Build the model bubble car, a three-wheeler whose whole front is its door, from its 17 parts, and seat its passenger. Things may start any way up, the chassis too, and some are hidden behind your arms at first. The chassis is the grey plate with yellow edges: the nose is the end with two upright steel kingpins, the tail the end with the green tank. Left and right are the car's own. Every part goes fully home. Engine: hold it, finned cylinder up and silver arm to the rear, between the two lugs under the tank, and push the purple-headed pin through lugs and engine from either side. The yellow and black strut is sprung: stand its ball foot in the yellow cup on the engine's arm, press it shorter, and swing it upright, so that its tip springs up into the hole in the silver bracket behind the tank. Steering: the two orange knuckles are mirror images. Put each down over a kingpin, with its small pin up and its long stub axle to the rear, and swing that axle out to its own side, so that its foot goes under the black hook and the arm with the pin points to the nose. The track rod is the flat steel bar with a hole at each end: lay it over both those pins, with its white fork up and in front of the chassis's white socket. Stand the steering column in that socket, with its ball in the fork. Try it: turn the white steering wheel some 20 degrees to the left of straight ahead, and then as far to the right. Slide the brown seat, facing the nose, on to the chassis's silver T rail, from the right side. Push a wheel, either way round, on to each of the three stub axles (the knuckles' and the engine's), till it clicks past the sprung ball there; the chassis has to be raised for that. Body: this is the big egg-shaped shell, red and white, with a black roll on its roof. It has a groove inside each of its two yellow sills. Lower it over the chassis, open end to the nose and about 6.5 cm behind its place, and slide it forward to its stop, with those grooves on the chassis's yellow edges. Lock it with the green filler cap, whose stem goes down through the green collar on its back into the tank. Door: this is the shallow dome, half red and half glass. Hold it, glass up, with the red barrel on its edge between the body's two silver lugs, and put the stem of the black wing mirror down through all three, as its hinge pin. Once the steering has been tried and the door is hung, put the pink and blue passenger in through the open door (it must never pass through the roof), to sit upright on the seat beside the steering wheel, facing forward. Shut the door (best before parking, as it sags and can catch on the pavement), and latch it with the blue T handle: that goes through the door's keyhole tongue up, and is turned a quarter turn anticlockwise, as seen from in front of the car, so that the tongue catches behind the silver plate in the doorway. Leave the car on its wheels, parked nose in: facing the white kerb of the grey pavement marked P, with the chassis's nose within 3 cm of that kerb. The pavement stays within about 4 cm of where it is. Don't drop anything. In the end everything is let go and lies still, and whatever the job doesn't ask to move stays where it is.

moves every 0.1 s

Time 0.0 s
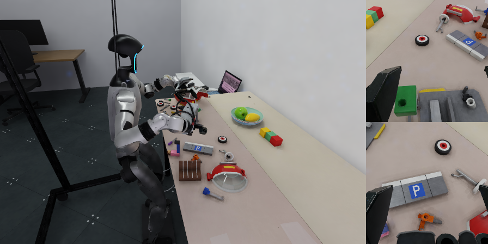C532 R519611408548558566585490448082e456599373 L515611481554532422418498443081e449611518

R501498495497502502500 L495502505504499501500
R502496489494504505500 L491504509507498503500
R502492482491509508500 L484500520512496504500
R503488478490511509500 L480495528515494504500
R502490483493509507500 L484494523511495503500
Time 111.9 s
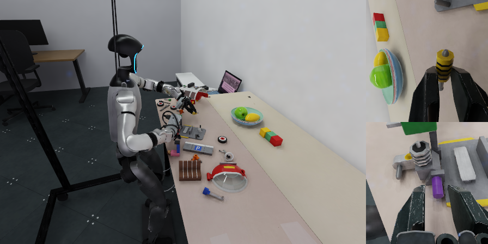C532 R495639450522542588593517469021e457607377 L522636486566555449442580512013e450604522

L496496498482492510490
L495496495482493510490
L494495494481494510490
L493494493481494510490
L492493492480495510490
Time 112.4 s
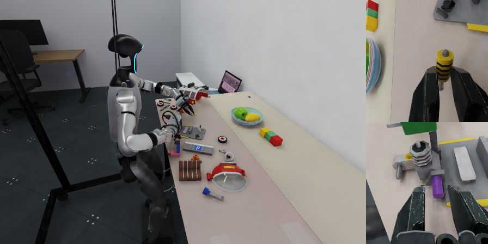C532 R495639450522542588593517469021e457607377 L518638485562553443428567485013e447606522

L492492491480496509490
L492492491480496509490
L491491490480497509490
L490491490480497509490
L490490489480497509490
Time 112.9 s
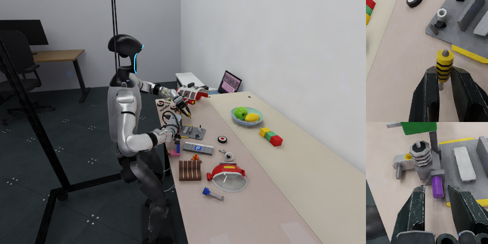C532 R495639450522542588593517469021e457607377 L513637482558546432420547463013e444608522

L490489489480498508490
L489489490479498508490
L489489490479498508490
L488487489479498508490
L488488489479498507490
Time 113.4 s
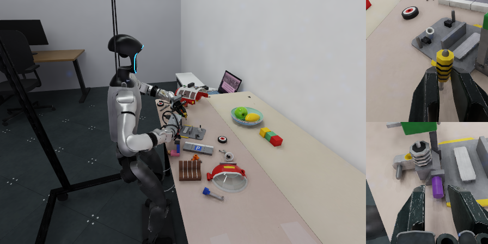C532 R495639450522542588593517469021e457607377 L507636478555534423416521449013e439610522

L488490491479497508490
L488491493480496508490
L488490492479496508490
L488491493479496508490
L489493495481496507490
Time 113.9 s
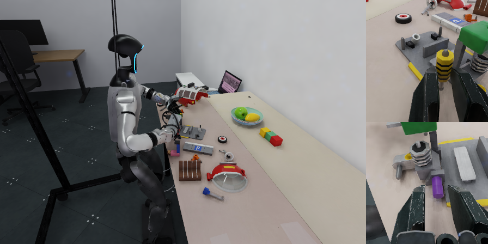C532 R495639450522542588593517469021e457607377 L501635476556519420419491441013e434612521

L491494496484496506490
L492494496487496505490
L494495497488497504490
L494496497489497504490
L494496498489496504490
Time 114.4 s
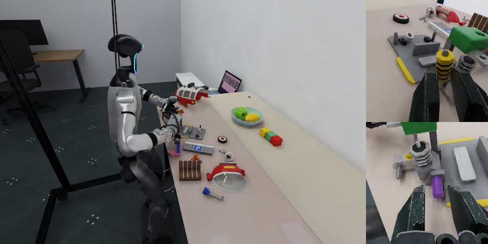C532 R495639450522542588593517469021e457607377 L497635475560511421425473440012e429613520

L493497498491497504490
L497495498494498501490
L500495498497499500490e496504497
L500495498
L499497498
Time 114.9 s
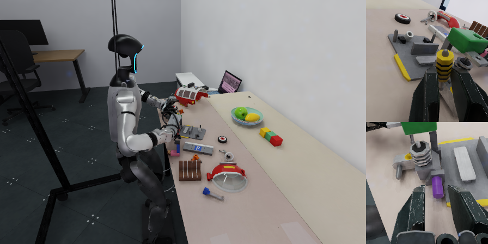C532 R495639450522542588593517469021e457607377 L496635475562508422428466439012e427614519

L499497497
L499497498
L499498498
hold
hold
